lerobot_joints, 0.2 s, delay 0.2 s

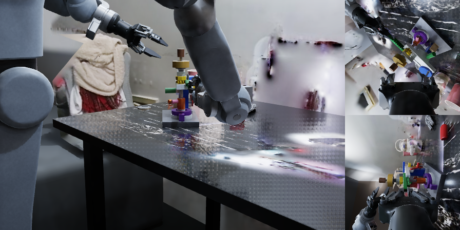R joints -19 32 -65 74 128 -29 -55, 479 -157 141, 39 92 -2, 1 -3 -100, 11. L joints -8 -35 74 -126 59 20 35, 494 4 239, 69 -53 -48, 17 77 -61, 66. Camera -278 -1018 304, 61 76 -22, 78 -62 0
{"right_j1.pos": -18.8, "right_j2.pos": 32.1, "right_j3.pos": -65.4, "right_j4.pos": 73.7, "right_j5.pos": 128.3, "right_j6.pos": -28.9, "right_j7.pos": -54.8, "right_grip.pos": 11, "left_j1.pos": -7.6, "left_j2.pos": -34.5, "left_j3.pos": 73.8, "left_j4.pos": -125.6, "left_j5.pos": 58.8, "left_j6.pos": 20.3, "left_j7.pos": 34.8, "left_grip.pos": 64}

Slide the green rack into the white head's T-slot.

{"right_j1.pos": -15.9, "right_j2.pos": 33.8, "right_j3.pos": -69.0, "right_j4.pos": 73.3, "right_j5.pos": 130.5, "right_j6.pos": -27.7, "right_j7.pos": -54.4, "right_grip.pos": 0, "left_j1.pos": -7.6, "left_j2.pos": -34.5, "left_j3.pos": 73.8, "left_j4.pos": -125.6, "left_j5.pos": 58.8, "left_j6.pos": 20.3, "left_j7.pos": 34.8, "left_grip.pos": 65}
